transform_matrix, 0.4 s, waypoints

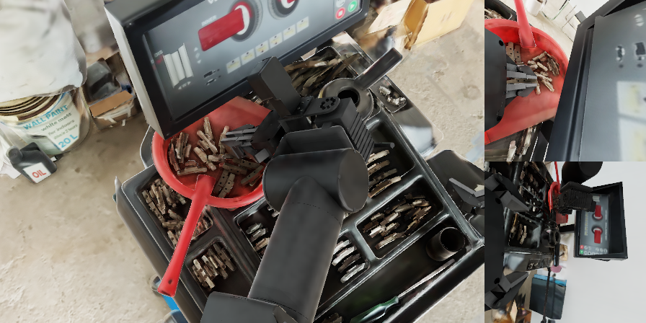R 356 -231 153, 95 15 -26, 16 -99 1, 107. L 598 16 87, 63 42 -66, 42 -89 -17, 10. Camera 292 234 809, 34 -26 -90, -58 -81 1
right matrix: 0.254 0.159 0.954 0.356 0.048 -0.987 0.152 -0.231 0.966 0.007 -0.259 0.153; gripper: 0.107
left matrix: 0.658 0.416 0.627 0.598 0.167 -0.893 0.418 0.016 0.734 -0.170 -0.657 0.087; gripper: 0.010

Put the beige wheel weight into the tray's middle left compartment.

left matrix: 0.687 0.312 0.656 0.584 0.101 -0.935 0.339 0.022 0.720 -0.167 -0.674 0.125; gripper: 0.000
